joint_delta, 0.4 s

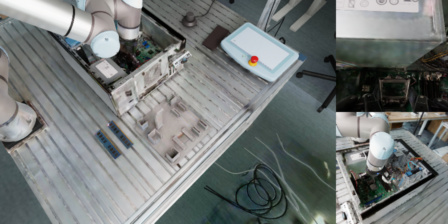R joints 65 -75 116 -119 -97 -25, 445 -98 51, -26 0 -96, -1 100 0, 51. Camera 192 -630 763, 31 34 -89, 74 -68 0

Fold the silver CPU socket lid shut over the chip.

R505502483511502504459
